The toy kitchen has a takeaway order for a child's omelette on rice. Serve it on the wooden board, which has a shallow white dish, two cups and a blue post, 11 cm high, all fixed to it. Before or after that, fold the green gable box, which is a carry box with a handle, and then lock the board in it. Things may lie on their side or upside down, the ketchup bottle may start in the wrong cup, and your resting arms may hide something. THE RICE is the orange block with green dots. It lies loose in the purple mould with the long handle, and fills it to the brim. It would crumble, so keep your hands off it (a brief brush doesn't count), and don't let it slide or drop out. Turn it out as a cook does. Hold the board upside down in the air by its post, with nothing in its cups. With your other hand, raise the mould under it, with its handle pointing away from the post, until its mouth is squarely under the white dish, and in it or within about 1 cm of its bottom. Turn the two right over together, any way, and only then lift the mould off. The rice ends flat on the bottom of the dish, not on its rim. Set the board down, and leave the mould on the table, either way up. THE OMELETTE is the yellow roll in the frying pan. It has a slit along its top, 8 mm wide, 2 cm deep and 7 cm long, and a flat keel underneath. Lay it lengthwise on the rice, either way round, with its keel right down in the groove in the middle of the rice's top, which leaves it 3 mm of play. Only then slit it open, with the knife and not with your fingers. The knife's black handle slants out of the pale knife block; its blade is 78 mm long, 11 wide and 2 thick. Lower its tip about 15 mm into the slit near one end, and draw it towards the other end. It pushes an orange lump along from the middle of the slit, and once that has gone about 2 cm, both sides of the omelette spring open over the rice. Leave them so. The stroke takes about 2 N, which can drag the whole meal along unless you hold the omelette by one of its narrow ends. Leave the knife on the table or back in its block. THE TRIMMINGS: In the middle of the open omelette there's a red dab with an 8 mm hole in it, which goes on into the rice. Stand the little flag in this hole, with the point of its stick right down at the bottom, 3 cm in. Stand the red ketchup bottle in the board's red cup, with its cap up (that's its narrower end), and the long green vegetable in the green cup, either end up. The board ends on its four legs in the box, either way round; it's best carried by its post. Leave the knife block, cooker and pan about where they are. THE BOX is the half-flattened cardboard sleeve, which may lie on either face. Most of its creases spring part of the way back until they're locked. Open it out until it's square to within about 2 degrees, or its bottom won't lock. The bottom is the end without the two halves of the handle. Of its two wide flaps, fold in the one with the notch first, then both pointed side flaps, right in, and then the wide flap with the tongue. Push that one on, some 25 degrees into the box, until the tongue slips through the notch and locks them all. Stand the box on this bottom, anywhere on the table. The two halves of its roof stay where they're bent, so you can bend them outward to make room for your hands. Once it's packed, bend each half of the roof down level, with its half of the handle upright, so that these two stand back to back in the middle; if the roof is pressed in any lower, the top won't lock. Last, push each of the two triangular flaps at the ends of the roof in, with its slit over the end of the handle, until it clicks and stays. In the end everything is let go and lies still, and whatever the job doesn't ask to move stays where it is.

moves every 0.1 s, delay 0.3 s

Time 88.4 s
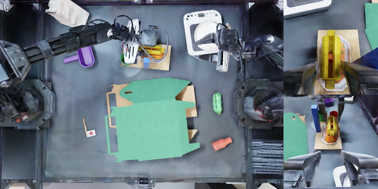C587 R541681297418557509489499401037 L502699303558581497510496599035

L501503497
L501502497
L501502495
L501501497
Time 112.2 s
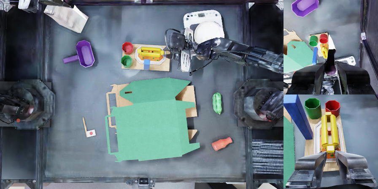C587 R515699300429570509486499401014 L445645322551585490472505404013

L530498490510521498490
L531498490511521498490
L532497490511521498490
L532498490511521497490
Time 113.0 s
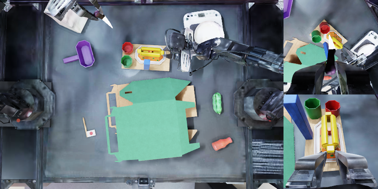C587 R515699300429570509486499401014 L466647313546587481428523434013

L534501489511521496490
L534501489511521495490
L533502489510520495490
L529502491509517496490
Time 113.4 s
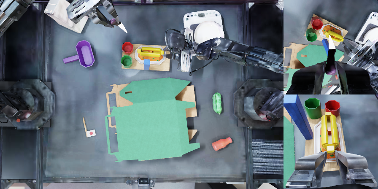C587 R515699300429570509486499401014 L478649308543588479415531458013

L524501494507514496490
L520500496507511496490
L516499498506509497490
L513498499505507497490
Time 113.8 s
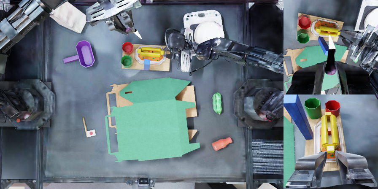C587 R515699300429570509486499401014 L488653304540589477409536481013

L511497499505506497490
L508497499504505497490
L509496500504505497490
L509495500504505497490
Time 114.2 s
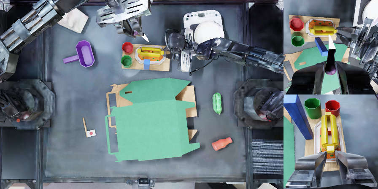C587 R515699300429570509486499401014 L493656301538589476408538493013

L509495500504504497490
L506494500504504497490
L504493501503502497490
L502492504503501497490
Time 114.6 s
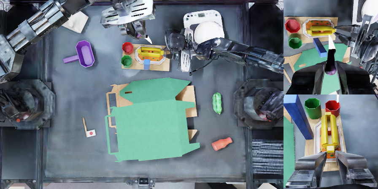C587 R515699300429570509486499401014 L496657300538589475408539499013

L502491504503501497490
L502491503503501498490
L502490503503500497490
L501492502
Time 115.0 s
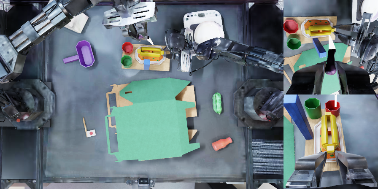C587 R515699300429570509486499401014 L497658300538589475408539500013

L500495501
L499495500
L500494500
L500496500
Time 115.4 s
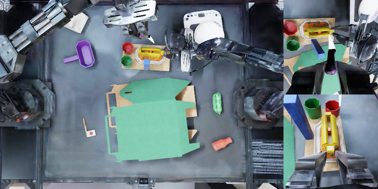C587 R515699300429570509486499401014 L497657301539589476408540501013

L499496500
L499496500
hold
hold
hold
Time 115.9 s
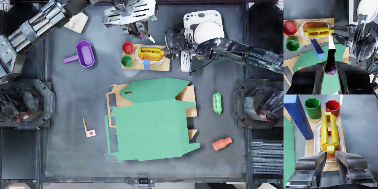C587 R515699300429570509486499401014 L497656301539589477409541502013

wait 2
L503508499500502501490
L505514497500503502490
L507518498499503502490
L508521497499503502490
L507522497499503502490
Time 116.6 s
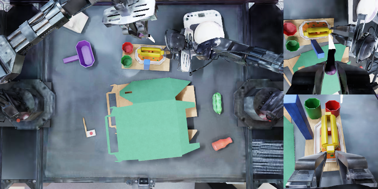C587 R515699300429570509486499401014 L497655301540589477409541503013

L506520498499503503490
L505521498499502503490
L505519498499502503490
L505518497499502503490
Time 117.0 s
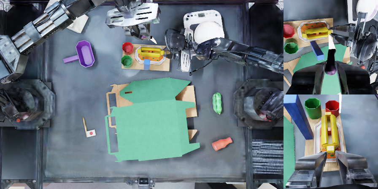C587 R515699300429570509486499401014 L499658300539589477409541507013

L504519498498502503490
L503514499
L502512499
L502510500
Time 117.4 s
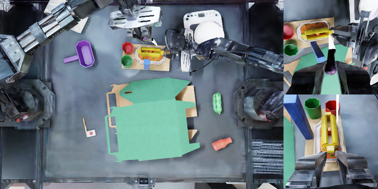C587 R515699300429570509486499401014 L500662300537590476409540509013

L502510499
L502510499
L502510499
L502507499
L501505499
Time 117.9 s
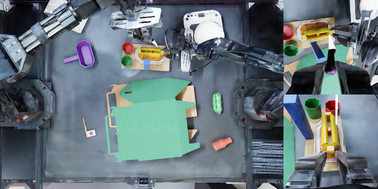C587 R515699300429570509486499401014 L500663300536590475408539509013

L501502500
hold
hold
hold
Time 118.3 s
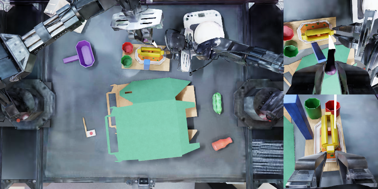C587 R515699300429570509486499401014 L501665300535590474408538509013

hold
L501505499496499500490
L501510499492498500490
L500512500494498500490
L498513503497499501490
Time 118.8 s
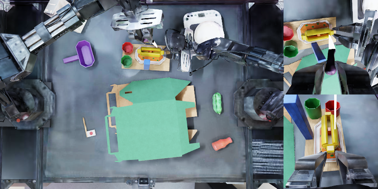C587 R515699300429570509486499401014 L501665299535590474408538509013

L497514504
L497515503
L496516504
L497516503
